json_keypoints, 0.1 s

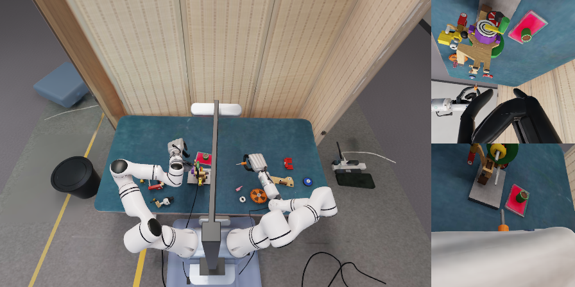R 420 -180 203, 23 74 -63, 90 9 43, 13, tips -22 99 115, -42 110 144, -35 73 84, -48 74 69, -61 80 56. L 452 132 278, 21 -71 -67, 94 33 -5, 32, tips 28 90 117, 53 121 138, 44 73 82, 57 75 69, 70 80 55. Camera -156 -2 1303, 54 -1 -84, -1 -100 1
{"right": {"points": [393.1, -269.5, 278.3, 405.7, -181.7, 195.7, 435.3, -178.8, 210.0], "thumb": [-22.0, 98.9, 115.1], "index": [-42.2, 110.1, 143.6], "middle": [-34.9, 73.5, 83.9], "ring": [-47.6, 74.4, 69.1], "little": [-61.5, 80.5, 55.8]}, "left": {"points": [426.8, 218.1, 358.1, 476.5, 140.9, 276.7, 427.9, 124.0, 279.4], "thumb": [27.8, 90.2, 116.6], "index": [52.5, 120.5, 137.5], "middle": [44.5, 73.2, 82.3], "ring": [57.3, 75.1, 68.6], "little": [69.9, 80.4, 54.5]}}

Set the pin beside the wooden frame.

{"right": {"points": [389.3, -244.8, 297.7, 401.1, -156.9, 216.2, 418.4, -153.0, 225.4], "thumb": [-22.0, 98.9, 115.3]}, "left": {"points": [419.7, 212.5, 364.5, 467.2, 133.0, 284.3, 422.5, 114.8, 290.7], "thumb": [28.2, 89.7, 117.4], "index": [52.6, 120.8, 137.6]}}
